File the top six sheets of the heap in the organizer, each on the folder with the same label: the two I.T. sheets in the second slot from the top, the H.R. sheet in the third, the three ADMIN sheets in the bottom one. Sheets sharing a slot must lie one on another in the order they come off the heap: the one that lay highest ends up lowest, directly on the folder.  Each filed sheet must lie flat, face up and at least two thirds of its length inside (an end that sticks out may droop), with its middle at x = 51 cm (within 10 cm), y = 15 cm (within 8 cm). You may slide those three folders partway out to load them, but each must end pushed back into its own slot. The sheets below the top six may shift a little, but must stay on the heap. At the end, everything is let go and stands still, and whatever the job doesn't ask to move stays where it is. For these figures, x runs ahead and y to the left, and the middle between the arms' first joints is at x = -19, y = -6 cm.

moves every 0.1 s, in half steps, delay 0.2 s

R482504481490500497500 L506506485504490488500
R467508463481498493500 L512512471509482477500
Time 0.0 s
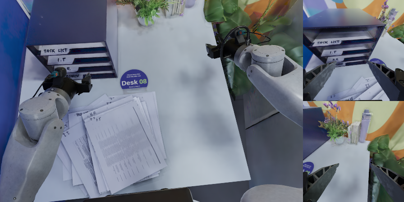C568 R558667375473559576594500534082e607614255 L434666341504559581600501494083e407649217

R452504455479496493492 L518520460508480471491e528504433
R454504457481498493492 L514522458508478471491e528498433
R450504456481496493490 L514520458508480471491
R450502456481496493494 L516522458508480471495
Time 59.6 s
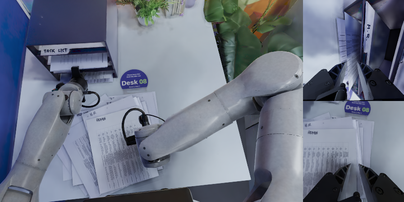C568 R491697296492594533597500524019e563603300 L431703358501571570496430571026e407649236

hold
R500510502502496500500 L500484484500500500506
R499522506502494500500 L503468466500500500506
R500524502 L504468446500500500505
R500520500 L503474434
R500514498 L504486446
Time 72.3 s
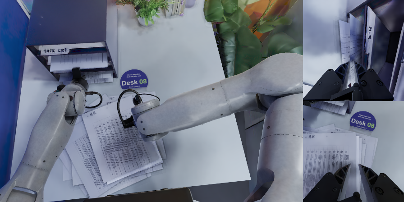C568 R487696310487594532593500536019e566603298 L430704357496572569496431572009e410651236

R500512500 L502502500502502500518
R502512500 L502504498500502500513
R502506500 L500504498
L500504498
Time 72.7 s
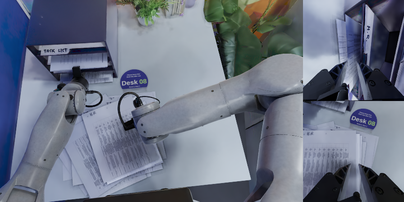C568 R487698309487594532593500537019e566604298 L430703358496571570496430571025e410651237

hold
hold
hold
hold
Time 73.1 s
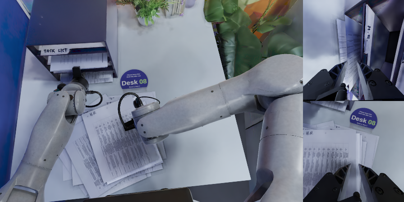C568 R487698309488594532593500537019e566604298 L430704357496571570496430571025e410651237

hold
hold
hold
hold
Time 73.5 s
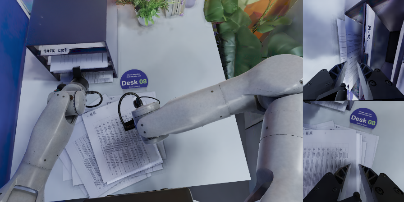C568 R487698310488594532593500537019e566604298 L430704357496571570496430571025e410651236

hold
hold
hold
hold
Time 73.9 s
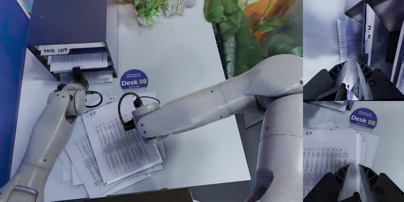C568 R487698310488594532593500537019e566604298 L430704357496571570496430571025e410651236

hold
hold
hold
hold
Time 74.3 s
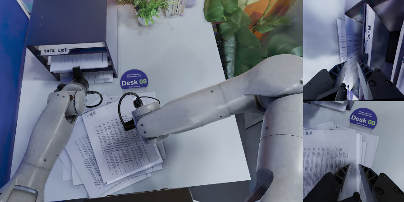C568 R487698310488594532593500537019e566604298 L430704357496571570496430571025e410651236

hold
hold
hold
hold
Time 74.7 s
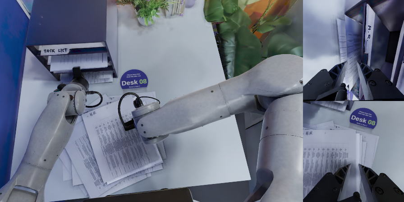C568 R487698310488594532593500537019e566604298 L430704357496571570496430571025e410651236

hold
R498510500500498500500 L500484484500500500506
R496522499500496500500 L503468468500500500506
R498524498 L503464450502500500506
R500520498 L503466440
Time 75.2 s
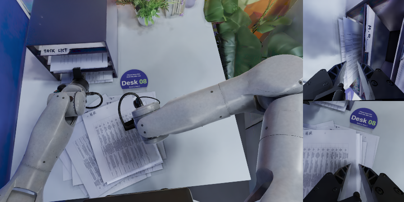C568 R487699310487594532593500537019e566605298 L431702355496572570496430571029e409650234

R500514498 L503480450
R498512498 L507482451505502497500
R498510498 L513482439507502495500
R500508498 L510488447505502497500
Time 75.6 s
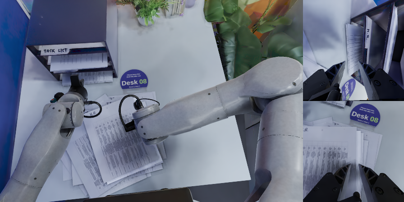C568 R487703310487594532592500538019e565607298 L433696344498570571496429570034e404648224

R500504500 L516488448507504495500
L519484440511504494500
L515494450507504495500e502490442
L517494450507506495500e506488442
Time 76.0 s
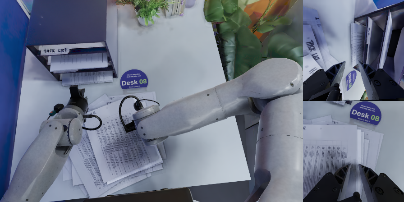C568 R487704310487594532593500538019e565607298 L436693332502565576495425565034e402645212

L524486445511504492500
L519496454505504493500
R498500498500500500480 L519498454505504493500
R500500500500500500480 L522490447511504492500
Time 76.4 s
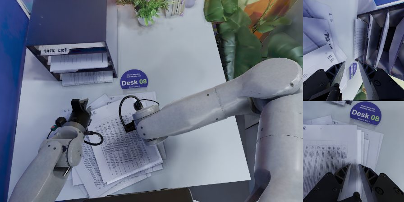C568 R487704310487594532592500538019e565607298 L441693322509561578493422562034e403642200

R500500500500500500492 L518500458505504493500
R500500500500500500492 L516500458503502492500
R500500500500500500492 L521490451507502491500
L529498436506502489500
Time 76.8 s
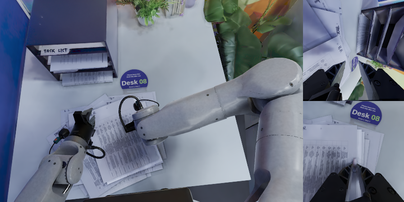C568 R487704310487594532592500538008e564607298 L445691314514555582490418556034e403637190

L527500439506502489500
L527502439504500488500
L525500441501498490500e525472451
L528500443499496490500e529476454
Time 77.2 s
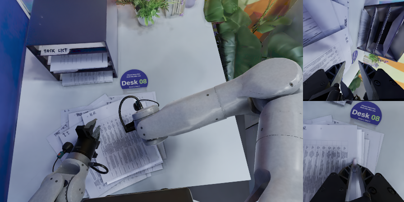C568 R487704310487594532592500538008e564607298 L451690302520550585484417553034e405630181

L528500447502494488500
L534502448500496488500
L536504449497496490500
L535500451499494490500
